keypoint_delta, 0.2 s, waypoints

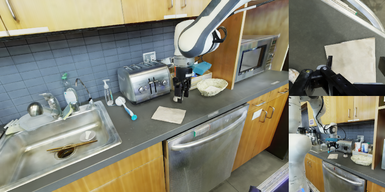R 155 340 628, -4 100 -6, -58 -7 -81, 78. Camera 439, -5 43 90, 99 11 0

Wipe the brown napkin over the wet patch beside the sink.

R432549521499495521518506498
